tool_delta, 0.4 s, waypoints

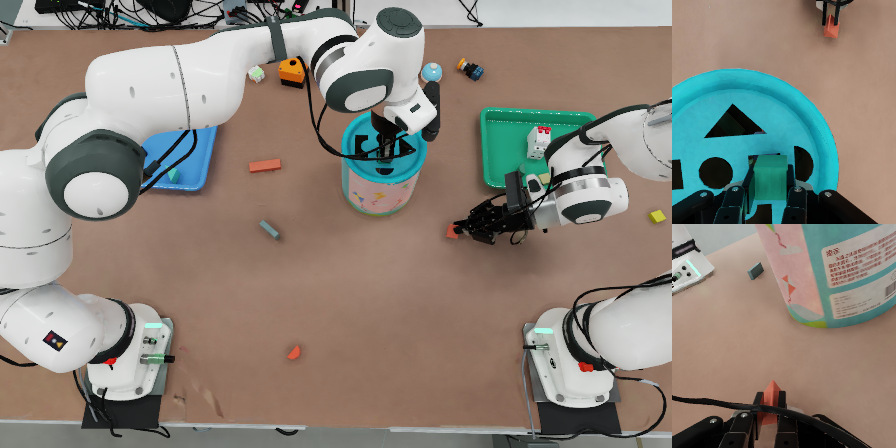R 299 978 365, -85 53 0, 20 32 93, 17. L 98 801 483, 3 100 -4, -9 -4 -100, 29. Camera 1024, -2 93 36, 100 2 0

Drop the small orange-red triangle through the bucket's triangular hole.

R515486484502498501483 L499494502505497498471
